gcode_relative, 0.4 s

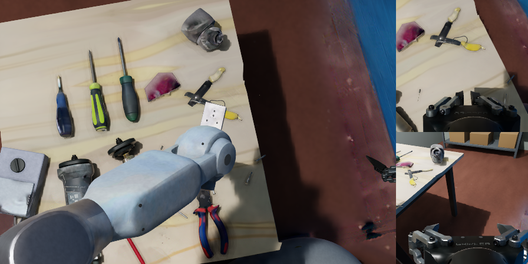R 291 -327 93, 77 23 -60, 25 -97 -4, 103. L 424 38 95, 18 -14 -97, -60 -80 0, 14. Camera 207 160 1242, 23 -10 -97, -39 -92 0

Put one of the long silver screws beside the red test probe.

T2 G91 G1 X-76.1 Y-43.4 Z-26.8 A1.8 B2.1 C-8.9 S13.6
